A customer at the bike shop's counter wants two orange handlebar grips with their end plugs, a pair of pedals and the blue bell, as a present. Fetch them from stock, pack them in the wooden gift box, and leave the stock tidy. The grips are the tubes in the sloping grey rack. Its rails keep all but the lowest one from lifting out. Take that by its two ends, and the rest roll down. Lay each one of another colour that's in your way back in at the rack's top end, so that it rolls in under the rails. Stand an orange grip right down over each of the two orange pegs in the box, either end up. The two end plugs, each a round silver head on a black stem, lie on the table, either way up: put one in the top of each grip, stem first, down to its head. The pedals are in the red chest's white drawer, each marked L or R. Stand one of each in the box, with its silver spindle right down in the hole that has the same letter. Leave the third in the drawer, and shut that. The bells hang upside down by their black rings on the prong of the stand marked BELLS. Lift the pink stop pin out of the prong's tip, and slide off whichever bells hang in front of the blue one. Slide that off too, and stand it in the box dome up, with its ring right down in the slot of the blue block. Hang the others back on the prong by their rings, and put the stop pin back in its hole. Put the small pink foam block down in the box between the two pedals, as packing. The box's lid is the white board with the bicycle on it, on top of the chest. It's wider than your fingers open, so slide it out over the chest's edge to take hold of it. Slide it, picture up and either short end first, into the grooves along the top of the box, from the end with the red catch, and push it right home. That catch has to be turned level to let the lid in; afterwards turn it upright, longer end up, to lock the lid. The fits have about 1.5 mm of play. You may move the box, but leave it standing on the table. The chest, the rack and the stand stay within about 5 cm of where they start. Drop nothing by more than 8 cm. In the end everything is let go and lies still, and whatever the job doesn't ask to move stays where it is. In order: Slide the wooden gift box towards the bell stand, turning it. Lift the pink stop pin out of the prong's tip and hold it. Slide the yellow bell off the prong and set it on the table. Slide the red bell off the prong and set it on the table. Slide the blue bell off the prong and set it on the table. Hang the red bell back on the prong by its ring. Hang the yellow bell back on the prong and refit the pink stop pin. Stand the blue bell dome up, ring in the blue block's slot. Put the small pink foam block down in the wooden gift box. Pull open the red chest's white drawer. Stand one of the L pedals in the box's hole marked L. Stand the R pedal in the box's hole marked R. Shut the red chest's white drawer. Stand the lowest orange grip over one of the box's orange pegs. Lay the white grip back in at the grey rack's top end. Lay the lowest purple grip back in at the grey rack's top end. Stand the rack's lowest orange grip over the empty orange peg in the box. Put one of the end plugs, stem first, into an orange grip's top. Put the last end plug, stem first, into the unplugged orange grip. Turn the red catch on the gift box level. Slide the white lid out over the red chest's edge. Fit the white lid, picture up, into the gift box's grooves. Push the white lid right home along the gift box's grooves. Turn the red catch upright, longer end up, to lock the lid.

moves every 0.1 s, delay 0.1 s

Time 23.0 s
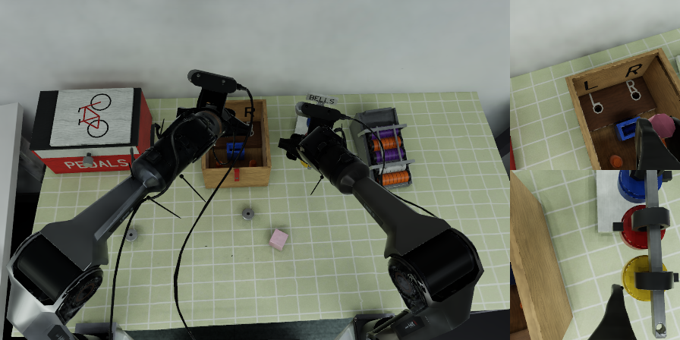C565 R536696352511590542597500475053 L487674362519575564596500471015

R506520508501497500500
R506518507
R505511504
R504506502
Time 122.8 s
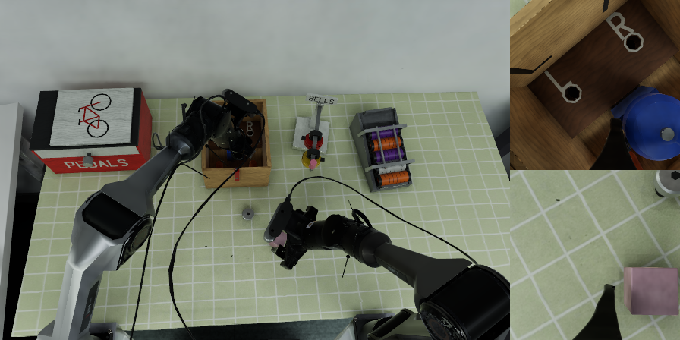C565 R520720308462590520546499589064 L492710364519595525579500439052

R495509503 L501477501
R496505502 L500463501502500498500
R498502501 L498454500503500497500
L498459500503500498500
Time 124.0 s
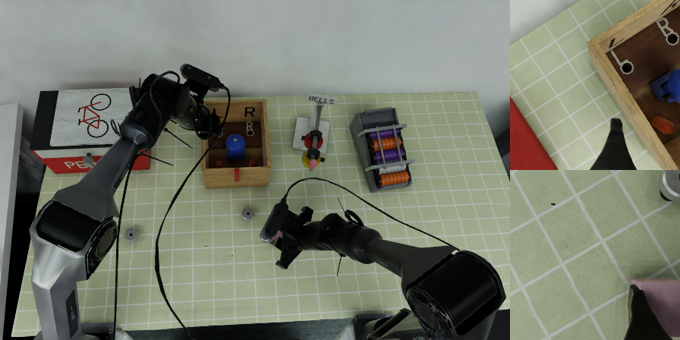C565 R518723310461590521546499589027 L473690366517593532587501451052

L469485501503493498500
L462483500503492498500
L472486502503494498500
L471486500503494498500
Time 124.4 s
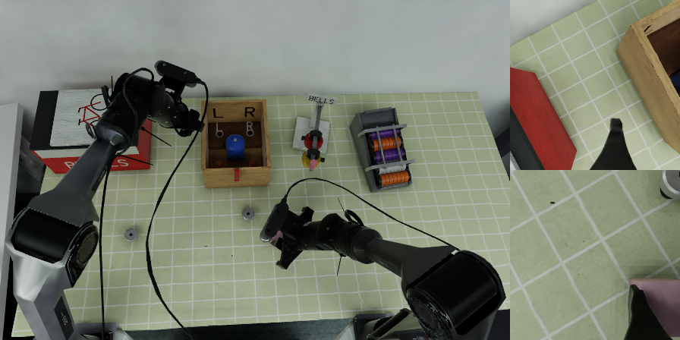C565 R518724309462590521546499589027 L462686366515593535591501458052

L468487498503493498500
L463485495503492498500
L472487498502494498500
L472489497503493498500
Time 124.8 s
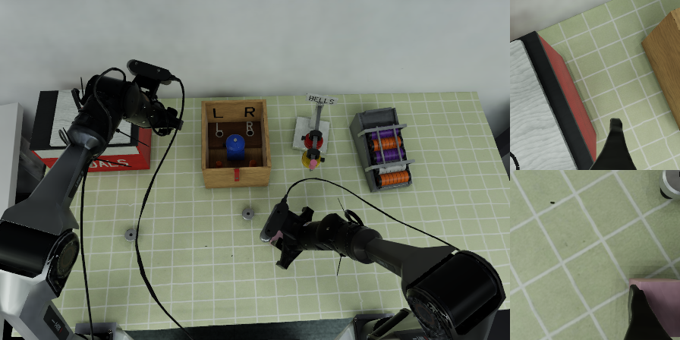C565 R518724309462590521546499589027 L451683364513592537594501466052

L469491494503493498500
L462491491503491498500
L472491495503493498500
R499491501 L473494493503493498500
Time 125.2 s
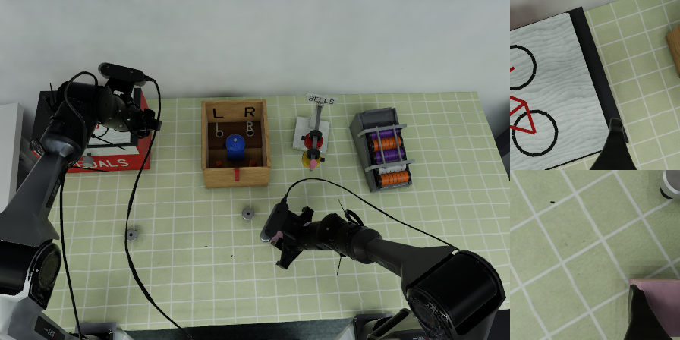C565 R518724309462590521546499589027 L441681361510591539596501473052

R499482502 L470498490503492498500
R498475502 L463500487502490498500
R498479501 L472498492502493498500
R495475505500501503500 L474502492503493498500
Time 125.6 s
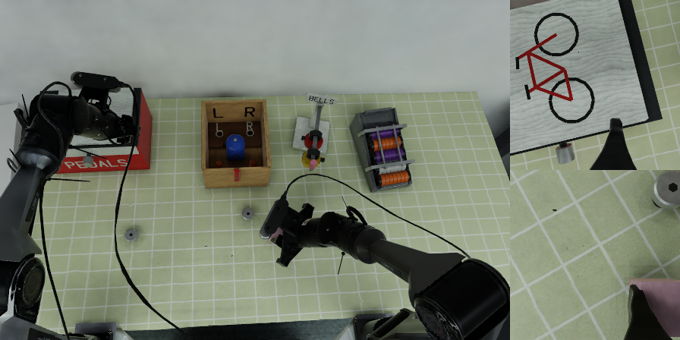C565 R518719310462590521546499589027 L429681357506591541599501483052

R492469511500502505500 L473507489503492499500
R489462516500503507500 L467512486503491499500
R493471512500503505500 L476507491502493499500
R493472514500503504500 L479509493502494499500
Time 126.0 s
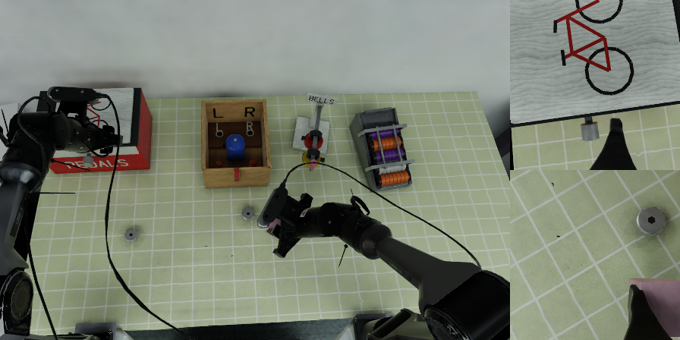C565 R515710314458588521547501588027 L420685351503591542600500493052

R492470518500504503500 L482512493502494499500
R489464524500506504500 L479517490502494499500
R493473518499505503500 L485512494502495499500
R493476520498506502500 L488509496502496500500
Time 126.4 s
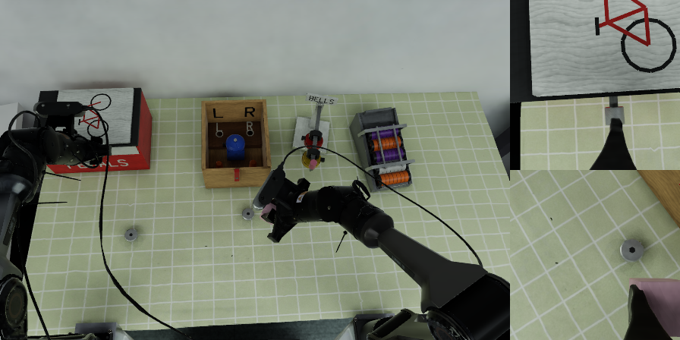C565 R511701319456587523550503587027 L413690347500591542600500500052

R493477524497507501500 L491508497502497500500
R491473529497508501500 L490511496502497500500
R495481522498506500500 L491508497
R495485525498508499500 L493505499
